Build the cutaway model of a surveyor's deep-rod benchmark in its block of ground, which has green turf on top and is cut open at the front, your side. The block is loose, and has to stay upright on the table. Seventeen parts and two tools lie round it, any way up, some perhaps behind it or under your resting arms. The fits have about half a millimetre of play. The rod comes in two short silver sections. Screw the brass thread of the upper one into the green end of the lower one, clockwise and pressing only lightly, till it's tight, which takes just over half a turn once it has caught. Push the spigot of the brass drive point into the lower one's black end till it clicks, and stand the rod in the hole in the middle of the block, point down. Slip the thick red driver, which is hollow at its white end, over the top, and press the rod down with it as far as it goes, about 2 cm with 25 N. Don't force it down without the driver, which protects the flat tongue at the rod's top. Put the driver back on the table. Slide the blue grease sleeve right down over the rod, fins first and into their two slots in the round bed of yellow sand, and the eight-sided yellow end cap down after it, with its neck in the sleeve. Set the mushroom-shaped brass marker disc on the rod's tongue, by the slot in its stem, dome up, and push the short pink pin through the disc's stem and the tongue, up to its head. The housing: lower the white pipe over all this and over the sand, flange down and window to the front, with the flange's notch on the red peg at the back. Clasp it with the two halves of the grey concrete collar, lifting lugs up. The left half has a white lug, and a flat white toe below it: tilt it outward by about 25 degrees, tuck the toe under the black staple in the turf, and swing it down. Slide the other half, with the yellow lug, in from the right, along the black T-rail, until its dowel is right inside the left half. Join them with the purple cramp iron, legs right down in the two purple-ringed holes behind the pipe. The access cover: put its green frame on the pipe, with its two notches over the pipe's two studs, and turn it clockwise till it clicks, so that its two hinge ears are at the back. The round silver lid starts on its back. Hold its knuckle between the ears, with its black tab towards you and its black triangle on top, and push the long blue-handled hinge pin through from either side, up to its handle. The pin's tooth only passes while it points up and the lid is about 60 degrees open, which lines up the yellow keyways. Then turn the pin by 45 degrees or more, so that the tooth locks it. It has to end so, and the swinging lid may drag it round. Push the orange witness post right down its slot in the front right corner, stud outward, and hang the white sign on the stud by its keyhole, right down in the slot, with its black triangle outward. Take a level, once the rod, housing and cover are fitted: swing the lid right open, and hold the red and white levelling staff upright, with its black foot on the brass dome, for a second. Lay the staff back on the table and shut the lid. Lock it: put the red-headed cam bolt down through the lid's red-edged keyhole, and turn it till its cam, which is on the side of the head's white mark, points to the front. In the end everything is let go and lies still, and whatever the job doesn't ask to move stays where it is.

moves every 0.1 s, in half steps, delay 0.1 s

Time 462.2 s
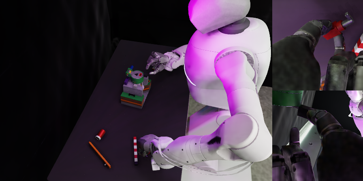C546 R515702480432524431546588485027e622692549 L511741380496600502421496561012e576638332

L425482600504474501491e448540519
L456486565500486500491e466522515
L484494526e485508507
L498498506
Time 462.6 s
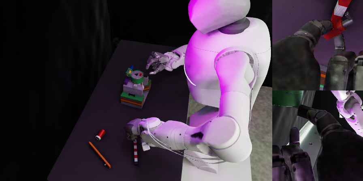C546 R515702480432524431546588485027e622692549 L498738397495600503412494548012e567645335

hold
hold
hold
L489504511500496500491e492508505
L470512544498488499491e468528518
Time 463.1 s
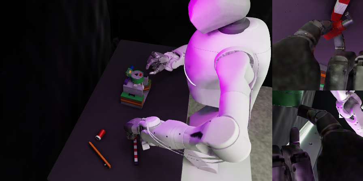C546 R515702480432524431546588485027e622692549 L497738398495600502412494547012e565646336

L455518585498480499491e445554537
L453520613499476497491e438572551
L468520618498476493491e443576560
L484516603498480493491e457568556
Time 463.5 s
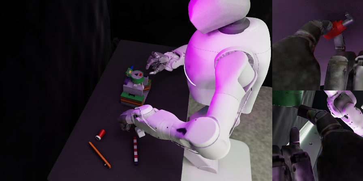C546 R515702480432524431546588485027e622692549 L488742416497600500406497533012e556656343

L496508567500488496491e477544538
L501504526e492518516
L500502504
hold
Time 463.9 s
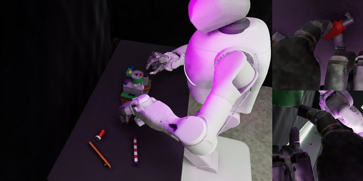C546 R515702480432524431546588485027e622692549 L487744427499600499403500526012e551665350

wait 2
L499508502498492499491
L499516504496486499491
L502512505498492499491
L501510503
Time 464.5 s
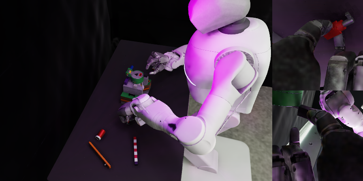C546 R515702480432524431546588485027e622692549 L487746427500600497402500520012e550666352

L500510500
L500506500500500500514
L502502501500500500507
hold
